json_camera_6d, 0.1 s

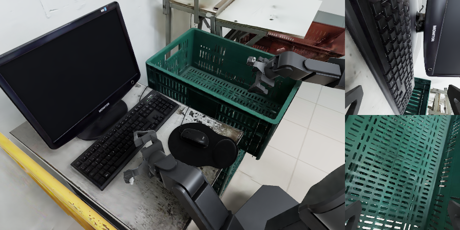R 334 -144 930, -39 21 89, 29 -89 34, 99. L -99 100 720, -57 -33 75, -21 -83 -52, 99. Camera 677, 0 -67 -75
{"right": {"position": [0.334, -0.144, 0.930], "rotation": [-0.873, -0.392, -0.292, 0.288, -0.895, 0.341], "gripper": 0.099}, "left": {"position": [-0.099, 0.100, 0.720], "rotation": [-0.793, 0.456, -0.404, -0.209, -0.826, -0.523], "gripper": 0.099}}

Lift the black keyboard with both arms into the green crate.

{"right": {"position": [0.317, -0.154, 0.911], "rotation": [-0.874, -0.353, -0.334, 0.245, -0.914, 0.323], "gripper": 0.099}, "left": {"position": [-0.111, 0.099, 0.731], "rotation": [-0.792, 0.457, -0.404, -0.209, -0.826, -0.523], "gripper": 0.099}}
